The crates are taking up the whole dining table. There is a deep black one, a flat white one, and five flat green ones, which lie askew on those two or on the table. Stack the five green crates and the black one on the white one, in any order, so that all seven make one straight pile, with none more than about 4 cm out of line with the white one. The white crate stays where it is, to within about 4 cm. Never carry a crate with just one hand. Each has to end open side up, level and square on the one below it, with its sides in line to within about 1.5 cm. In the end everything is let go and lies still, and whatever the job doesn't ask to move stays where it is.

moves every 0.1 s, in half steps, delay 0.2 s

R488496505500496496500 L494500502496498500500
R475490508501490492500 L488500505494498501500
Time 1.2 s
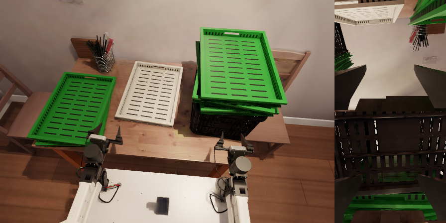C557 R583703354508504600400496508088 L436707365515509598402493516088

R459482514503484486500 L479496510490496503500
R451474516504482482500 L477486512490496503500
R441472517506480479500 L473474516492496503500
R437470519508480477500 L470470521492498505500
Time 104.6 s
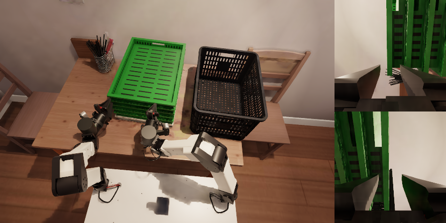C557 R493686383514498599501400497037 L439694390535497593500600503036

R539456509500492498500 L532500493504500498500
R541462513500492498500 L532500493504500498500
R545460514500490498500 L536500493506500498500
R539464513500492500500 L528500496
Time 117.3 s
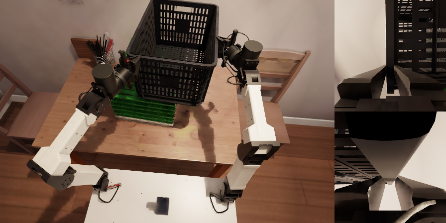C557 R551623425456502590503400504015 L476622391548501588499600499014

R425468512516498499490 L429480510512500501490
R425470512516500501490 L429478510512500503490
R429472510516500501490 L432478508514500503490
R439472509514500501490 L440478505514500503490
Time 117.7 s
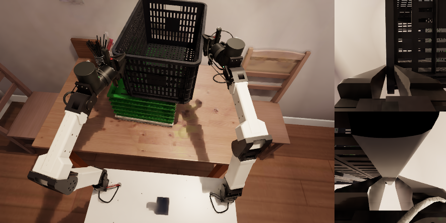C557 R537624428456502590502400503015 L462624395548502588499600498014

R453472508514498501490 L458476504514500503490
R462474505514498503490 L468476501514500503490
R468476503514500503490 L474478500514500503490
R470476505514498503490 L476478500514500503490
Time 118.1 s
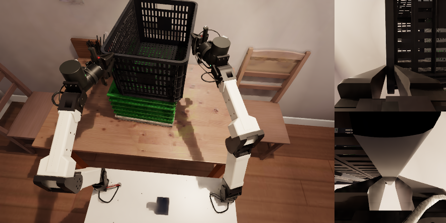C557 R527624430456502590501400502015 L453625397548502587500600498014

R474476504512498503490 L480476500514498503490
R482476502512498503490 L488474497514498503490
R486480501512498503490 L492476497514500503490
R484482501512498503490 L490480497514498505490
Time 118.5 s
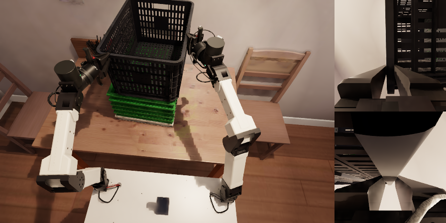C557 R524624431456501590501400502015 L449626397549501587500600498014

R482484504512498503490 L488482497514498505490
R480486504512498503490 L486482499512498505490
R484486503512498503490 L490480499512498505490
R488484503510498503490 L496478498512498505490
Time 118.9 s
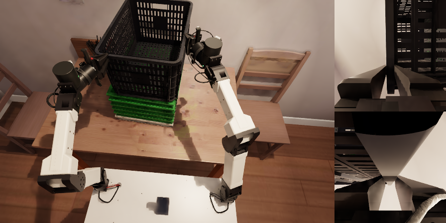C557 R522625431456501590501400501015 L447627398549501587501600499014

R492484503510498503490 L498478496512498505490
R492484503510498503490 L498478496512498505490
R492484503510498503490 L498476496512498505490
R492484503510498503490 L500476496512498505490
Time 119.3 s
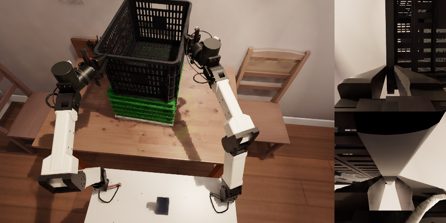C557 R521625431456500590501400500015 L446627398549501587501600499014

R494482502508498503490 L500478496512498505490
R496484500508500503490 L500480496510498505490
R498484498506500501490 L502482496510500503490
R500484496 L502482496508500503490
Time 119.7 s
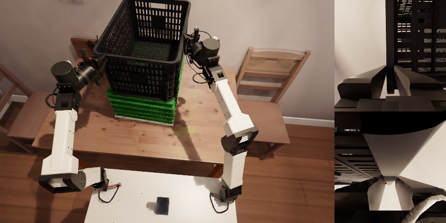C557 R520625432455498589502400499015 L445627398548500588500600500014

R502486496 L504484496508500503490
R502490496 L504490496506502501490
R502492496 L504492498
R502494496 L504494498
